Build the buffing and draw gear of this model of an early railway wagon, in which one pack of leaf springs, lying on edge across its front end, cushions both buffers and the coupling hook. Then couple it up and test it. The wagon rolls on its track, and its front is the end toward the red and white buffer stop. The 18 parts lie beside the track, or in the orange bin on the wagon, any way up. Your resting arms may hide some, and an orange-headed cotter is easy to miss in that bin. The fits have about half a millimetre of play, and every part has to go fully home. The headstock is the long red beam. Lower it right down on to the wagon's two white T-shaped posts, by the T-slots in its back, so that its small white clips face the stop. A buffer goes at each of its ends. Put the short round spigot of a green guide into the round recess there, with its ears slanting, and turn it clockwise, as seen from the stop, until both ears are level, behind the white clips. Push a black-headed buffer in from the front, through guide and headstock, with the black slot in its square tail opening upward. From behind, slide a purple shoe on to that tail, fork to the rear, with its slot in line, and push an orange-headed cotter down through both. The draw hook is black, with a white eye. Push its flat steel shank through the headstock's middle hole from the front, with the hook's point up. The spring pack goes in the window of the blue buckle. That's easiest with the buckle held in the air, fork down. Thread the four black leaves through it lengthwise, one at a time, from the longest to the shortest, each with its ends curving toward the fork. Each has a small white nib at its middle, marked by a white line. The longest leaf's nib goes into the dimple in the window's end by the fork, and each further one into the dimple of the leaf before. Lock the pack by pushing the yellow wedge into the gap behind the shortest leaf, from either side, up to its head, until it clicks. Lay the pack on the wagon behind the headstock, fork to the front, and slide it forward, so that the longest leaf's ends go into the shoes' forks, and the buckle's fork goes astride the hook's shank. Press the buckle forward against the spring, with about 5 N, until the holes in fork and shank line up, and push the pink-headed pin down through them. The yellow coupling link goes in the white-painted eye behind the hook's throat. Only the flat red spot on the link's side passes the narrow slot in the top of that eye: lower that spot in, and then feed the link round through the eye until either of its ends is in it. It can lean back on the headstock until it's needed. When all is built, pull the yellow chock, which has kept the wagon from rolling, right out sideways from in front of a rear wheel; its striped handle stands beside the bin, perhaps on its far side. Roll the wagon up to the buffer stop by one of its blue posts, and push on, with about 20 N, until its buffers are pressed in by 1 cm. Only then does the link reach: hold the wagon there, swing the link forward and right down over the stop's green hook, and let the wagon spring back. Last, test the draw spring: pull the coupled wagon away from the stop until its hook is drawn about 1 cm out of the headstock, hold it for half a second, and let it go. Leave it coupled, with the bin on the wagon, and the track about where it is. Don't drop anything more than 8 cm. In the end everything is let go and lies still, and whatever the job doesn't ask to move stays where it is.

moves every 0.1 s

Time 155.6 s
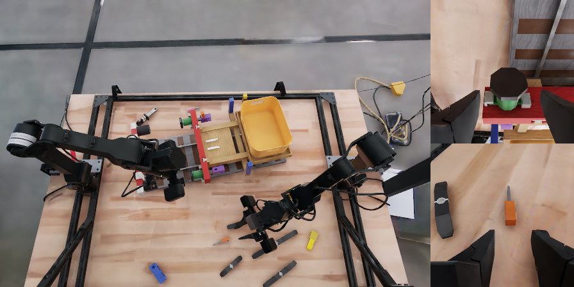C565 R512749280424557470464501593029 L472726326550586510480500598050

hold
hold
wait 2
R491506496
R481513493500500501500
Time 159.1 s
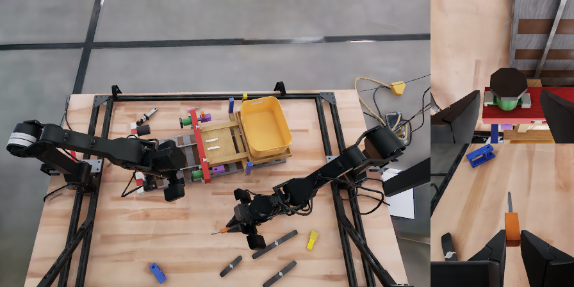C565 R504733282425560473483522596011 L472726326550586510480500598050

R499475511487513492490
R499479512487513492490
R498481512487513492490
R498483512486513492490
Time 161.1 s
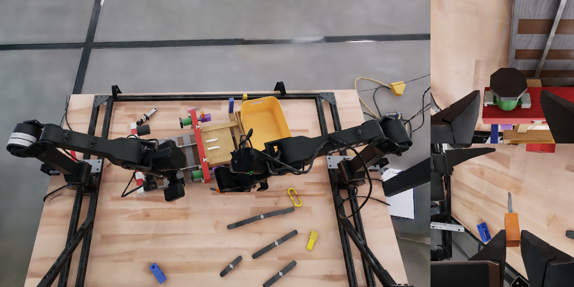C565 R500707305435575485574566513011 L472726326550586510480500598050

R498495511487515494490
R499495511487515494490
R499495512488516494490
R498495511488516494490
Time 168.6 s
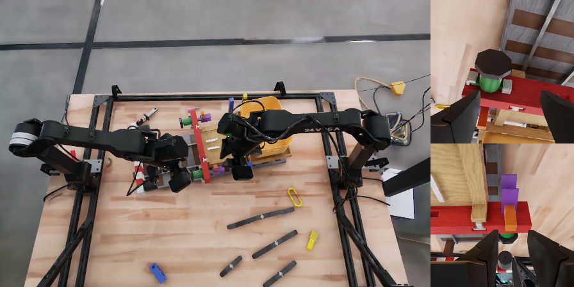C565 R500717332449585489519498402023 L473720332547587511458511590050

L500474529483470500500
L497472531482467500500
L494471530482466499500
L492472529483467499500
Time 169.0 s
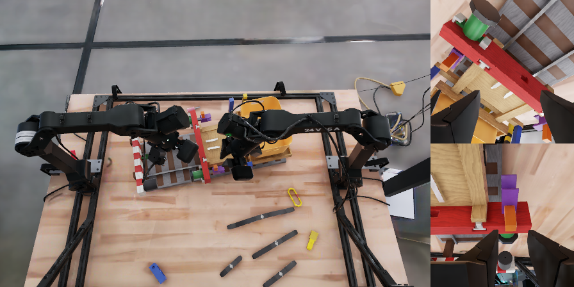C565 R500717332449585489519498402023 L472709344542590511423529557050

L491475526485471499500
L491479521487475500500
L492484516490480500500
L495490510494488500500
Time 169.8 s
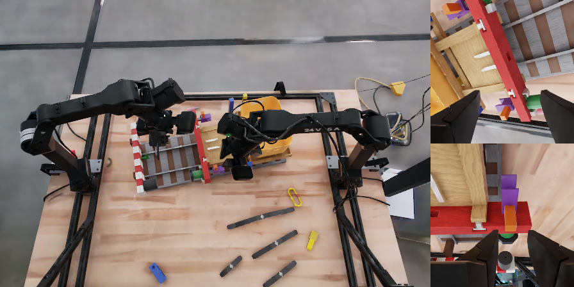C565 R500717332449585489519498402023 L468701352539592510409536522050

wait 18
L500500502499499500500
L499502504498496500500
L497505509497491500500
L495510513494487500500
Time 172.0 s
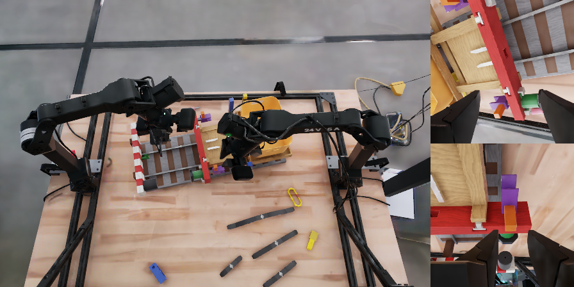C565 R500717332449585489519498402023 L468702355538592510408537513050

L494512517492482500500
L491515520491479501500
L489517523490475501500
L487520525488472500500
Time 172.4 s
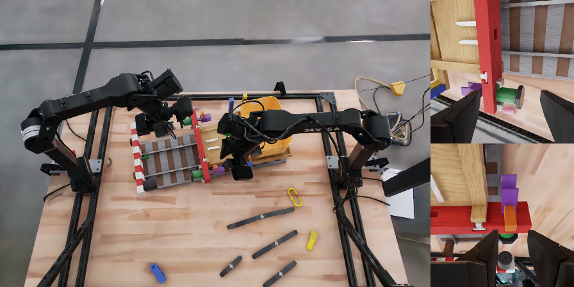C565 R500717332449585489519498402023 L464708363534593510409536479050

L485521527487469500500
L482522527486467500500
L479523528486465500500
L477524527486463500500
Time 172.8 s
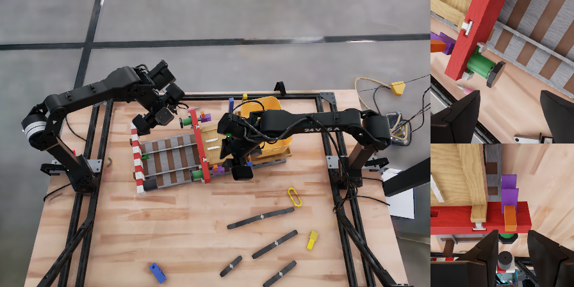C565 R500717332449585489519498402023 L456717374530595508430527434050

L476524526486462500500
L474525525485461500500
L472524523485461499500
L471523521486461499500
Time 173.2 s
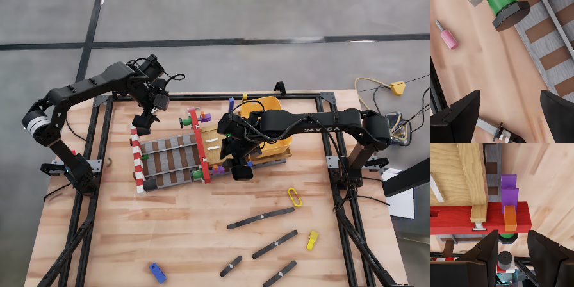C565 R500717332449585489519498402023 L446726385526596505477511403050

L471523518486462500500
L471522516486464500500
L472521514487465499500
L473519511488466499500
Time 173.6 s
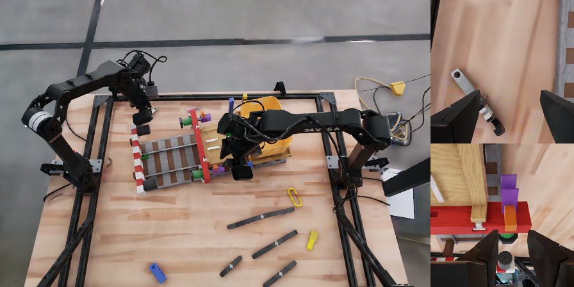C565 R500717332449585489519498402023 L434735391525597500527493404050

L475518509489469500500
L477516507490472500500
L480513505491475499500
L483511503492479499500
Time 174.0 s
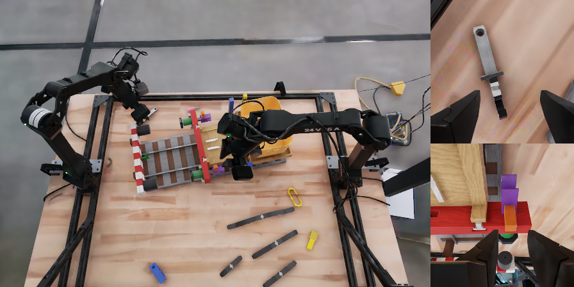C565 R500717332449585489519498402023 L425740394525597497561482423050

L487509503494483499500
L491507502496488500500
L495504501497493500500
L498501500499497500500
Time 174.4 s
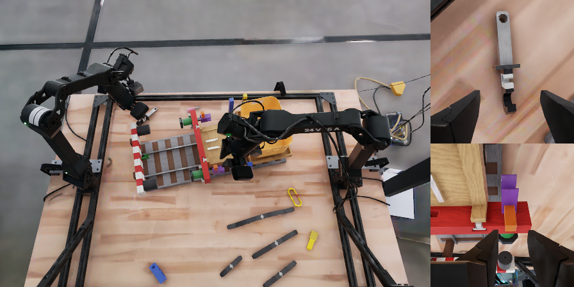C565 R500717332449585489519498402023 L422743395526597496571478434050

hold
hold
hold
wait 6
L502504500499500500481
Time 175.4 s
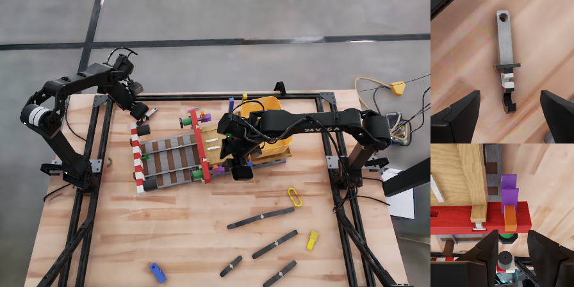C565 R500717332449585489519498402023 L422743395526597496572478434047

L503508500499500500481
L504512500500500500482
L504514500500500500492
L504515500
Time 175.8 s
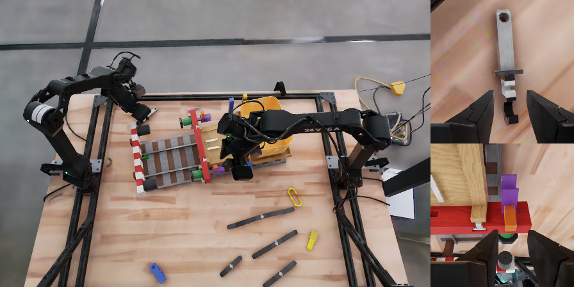C565 R500717332449585489519498402023 L423747395526596496572478434026

L504514500
L503508500
L502507500
L502509499
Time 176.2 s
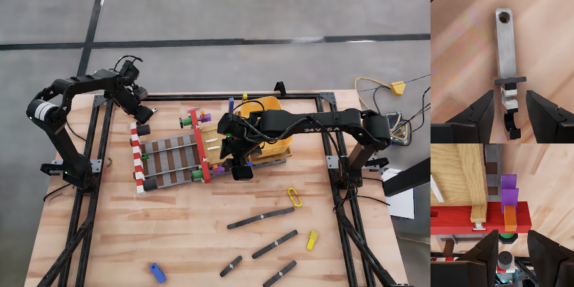C565 R500717332449585489519498402023 L425751395526596496572478434026

L501507499
L501502500
hold
hold
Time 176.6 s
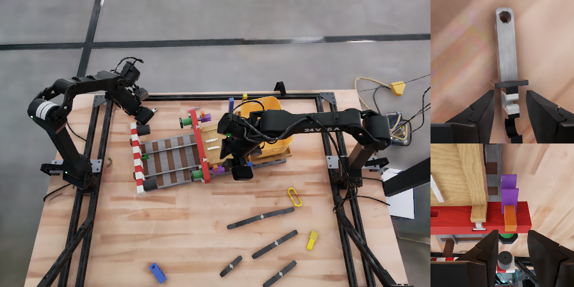C565 R500717332449585489519498402023 L425752395526596496572478434026

L500501499499500501475
L500501499499500501475
L500500500500500500486
L500501499500500500491
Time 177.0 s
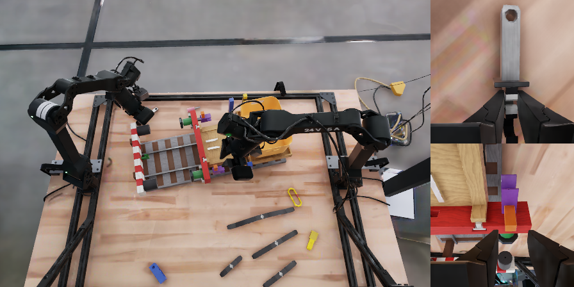C565 R500717332449585489519498402023 L425752395526597496572478434010

L500501500500500500491
L500500500500500500491
L500497500
L499495499
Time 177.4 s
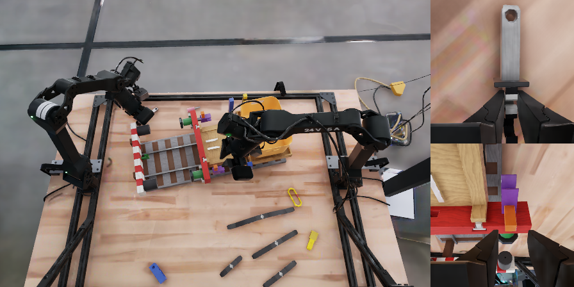C565 R500717332449585489519498402023 L425752394525597496572478434010

L500490500
L500486500500500500492
L500487501500500500492
L500487501500500500492
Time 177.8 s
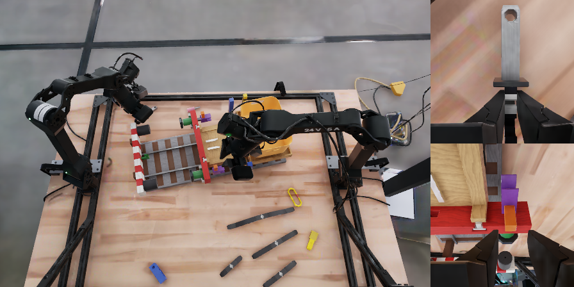C565 R500717332449585489519498402023 L425748394525597495572478434009

L500486501
L501483501
L501487501
L500493501
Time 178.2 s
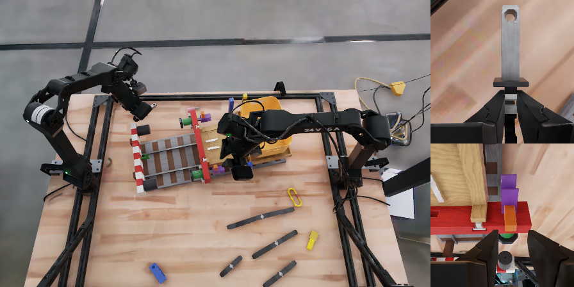C565 R500717332449585489519498402023 L425743394525597495572478434009

L500498501
hold
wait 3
L504494499502502500492
L516482495504507501492
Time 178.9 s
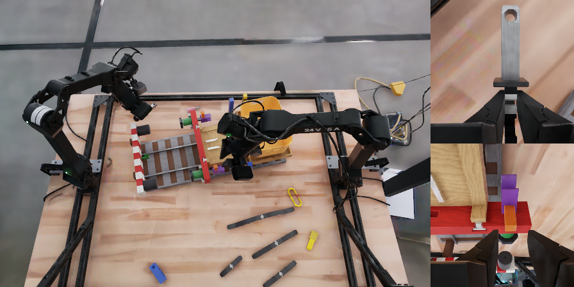C565 R500717332449585489519498402023 L426741394525597496570479432009

L529465489507514502492
L539450479510519503492
L541441469512522503492
L537440462512522502492
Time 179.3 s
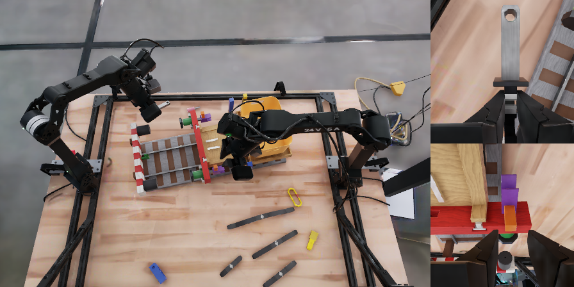C565 R500717332449585489519498402023 L441721384521598503550492414009

L529444460511521500492
L519455465509517500492
L510471477506510500492
L503488491503504500492
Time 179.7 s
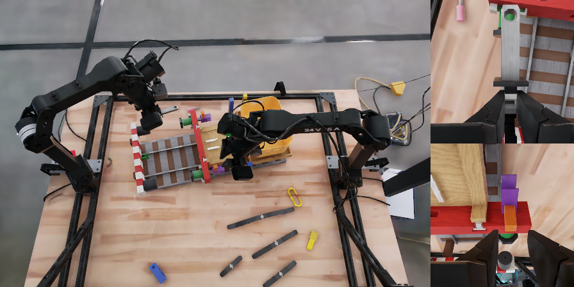C565 R500717332449585489519498402023 L448706372522597508532501405009

L500498499
hold
hold
hold
L504505496500501500492
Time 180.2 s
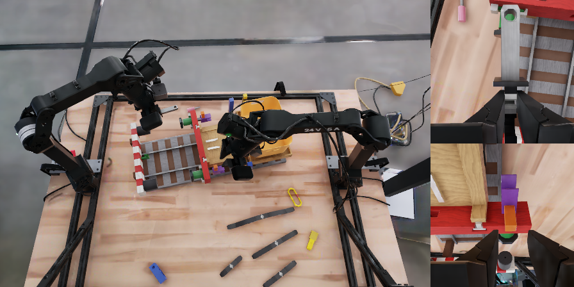C565 R500717332449585489519498402023 L448706372522597509532502405009

L514521486499503500492
L524540471499505500492
L527553460498507500492
L522556454498507500492
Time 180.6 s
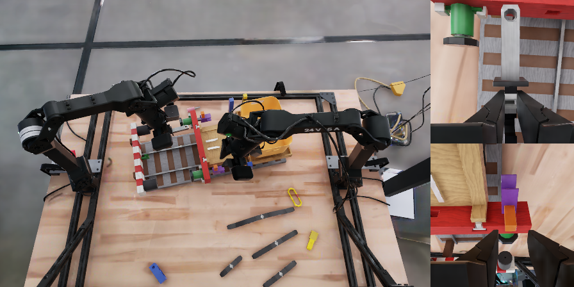C565 R500717332449585489519498402023 L457722360523597506524500403009

L513549458499506500492
L506532471500504500492
L501513489
L500502499
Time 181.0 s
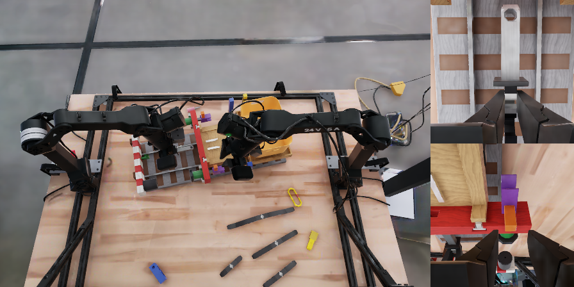C565 R500717332449585489519498402023 L459733350523597504519500402009

hold
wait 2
L505499501
L510500502
L510500502
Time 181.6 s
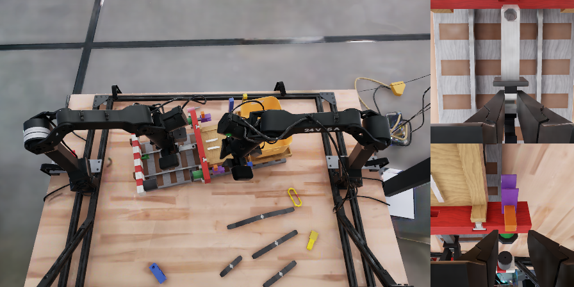C565 R500717332449585489519498402023 L461733351523597504519500402009

L508500502
L509499502
L510500502
L511500502
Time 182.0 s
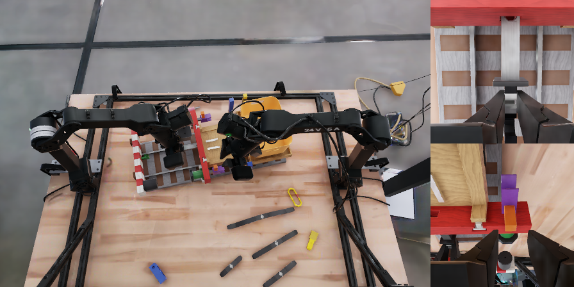C565 R500717332449585489519498402023 L465733351523597504519500402009

L511500502
L510499502
L508500502
L507500502
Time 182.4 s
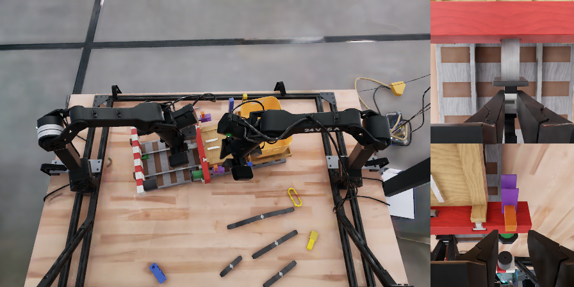C565 R500717332449585489519498402023 L469733352523597504519500402009

L508500501
L507500501
L506500501
L505500501
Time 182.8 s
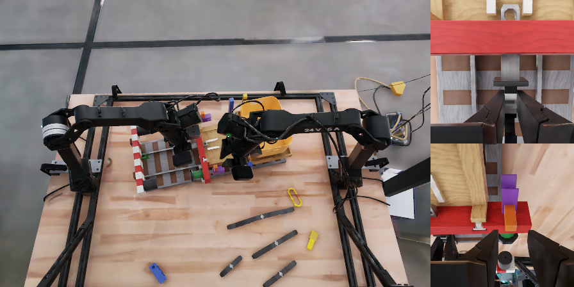C565 R500717332449585489519498402023 L471733353523597504519500402009

L505501501
L505500501
L504500501
L504500501
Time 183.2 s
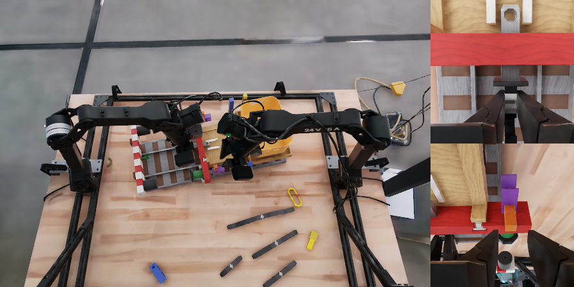C565 R500717332449585489519498402023 L473733353523597504519500402009

L502500501
L503500500
L504501500
L504501501
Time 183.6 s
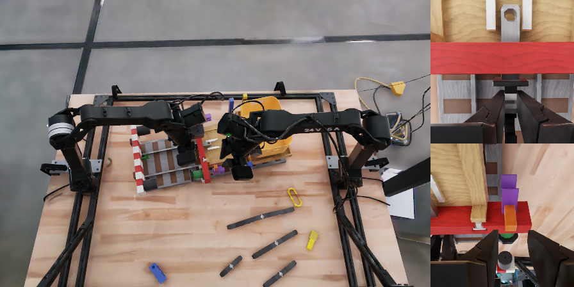C565 R500717332449585489519498402023 L475733353523597505519500402009

L504500501
L504500501
L504501501
L504500501
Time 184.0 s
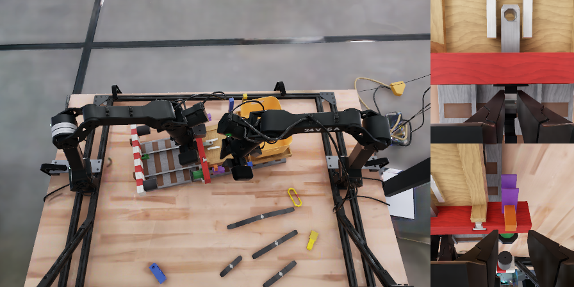C565 R500717332449585489519498402023 L476733354523597504519500402009

L502500500
hold
hold
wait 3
L501500500500500499514
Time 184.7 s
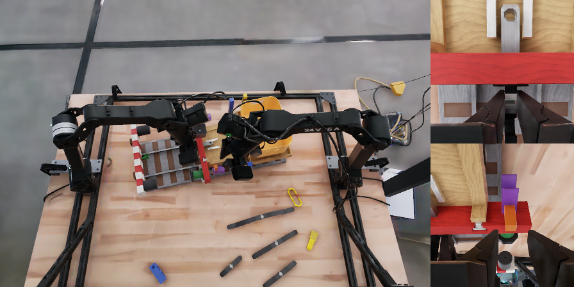C565 R500717332449585489519498402023 L476733354522597504519500402010

L501500500500500499513
L501501500500500500511
hold
hold
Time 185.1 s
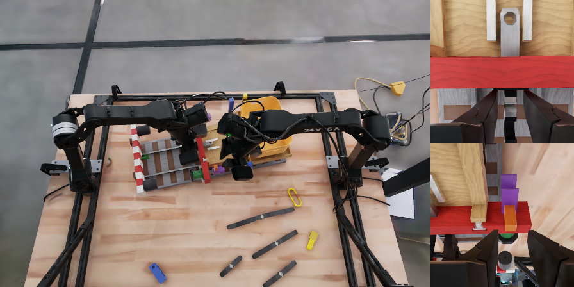C565 R500717332449585489519498402023 L477733354523597504519500402021

hold
hold
L498494500
L496488500
L496486499
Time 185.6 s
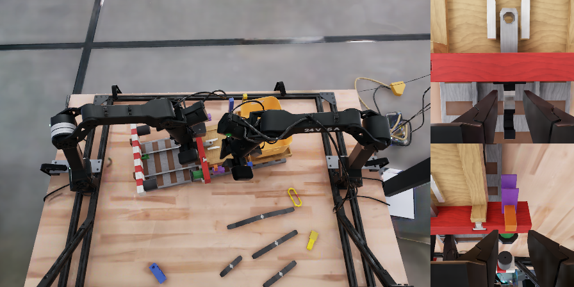C565 R500717332449585489519498402023 L476730353523597504519500402021

L497486499
L497485499
L496485500
L498492500
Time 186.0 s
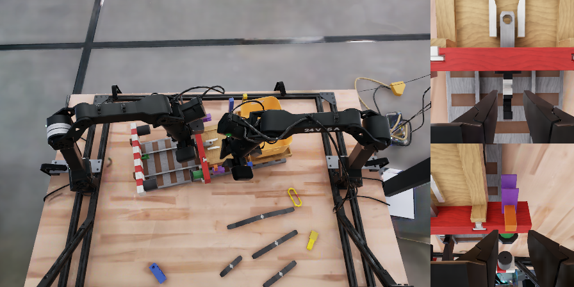C565 R500717332449585489519498402023 L474725353523597504519500402021

L500497500
hold
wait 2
R501501498501498499500
R503503489502494499500
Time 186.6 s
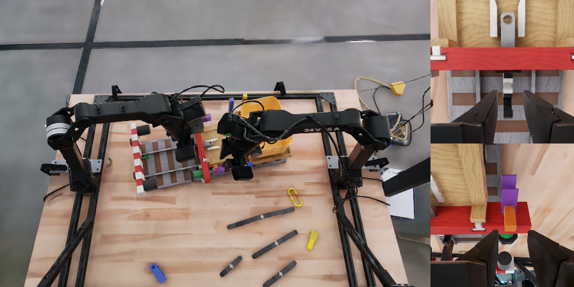C565 R500718331450586488521499402023 L474724353523597505519500402021

R507507478505488498500
R513511467507482497500
R519513458509476496500
R524516452511471496500
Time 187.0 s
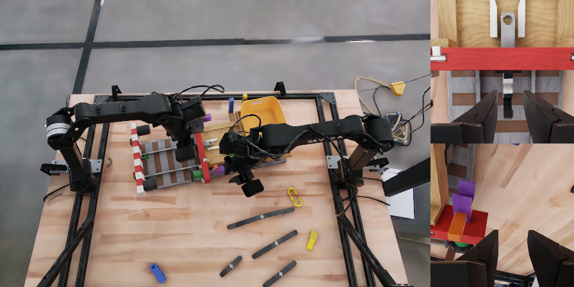C565 R505722317457589484547506412023 L474724353523597505519500402021

R530518449512466496500
R537520447512462496500
R543520447513460496500
R549521449514457497500
